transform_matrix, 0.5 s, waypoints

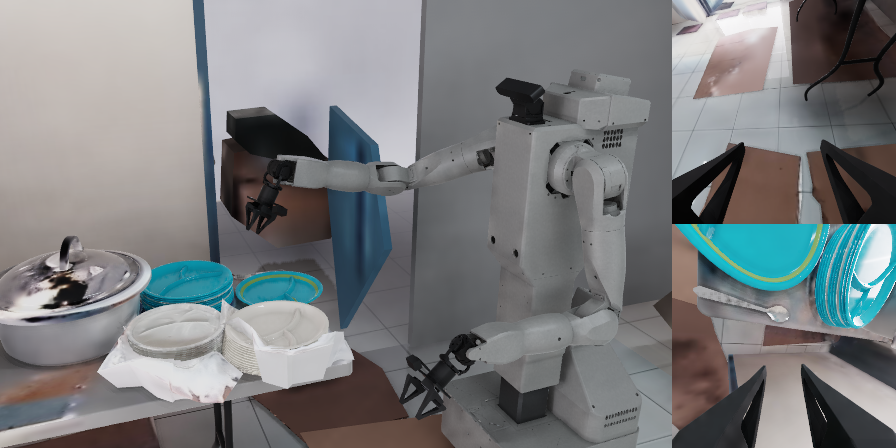R 826 -395 146, 48 14 -86, 83 24 51, 41. L 596 285 -155, 78 8 -62, -2 -99 -15, 89. Base. Camera 1351 1636 922, -35 -87 -34, -93 37 0
right matrix: -0.279 0.829 0.485 0.826 0.960 0.239 0.143 -0.395 0.003 0.505 -0.863 0.146; gripper: 0.041
left matrix: 0.628 -0.021 0.778 0.596 -0.127 -0.989 0.076 0.285 0.768 -0.146 -0.624 -0.155; gripper: 0.089
base: 0.000 0.000 0.000

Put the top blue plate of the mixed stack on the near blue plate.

right matrix: -0.273 0.831 0.485 0.825 0.962 0.236 0.137 -0.400 -0.001 0.504 -0.864 0.146
base: 0.020 -0.002 0.043
